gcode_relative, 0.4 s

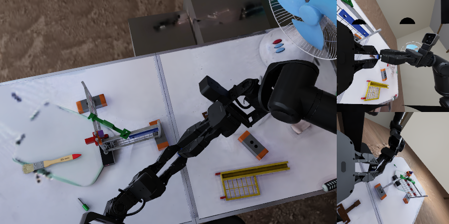R 352 -94 173, -15 76 -63, 83 -26 -50, 28. L 358 -92 127, 47 -84 -29, -88 -41 -24, 14. Camera 150 21 1112, 32 -11 -94, -33 -94 0

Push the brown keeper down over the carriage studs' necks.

T1 G91 G1 X4.4 Y-20.7 Z16.1 A0.0 B-0.2 C0.1 S27.2
T2 G91 G1 X2.3 Y6.4 Z-1.2 A-4.6 B6.4 C0.6 S0.0
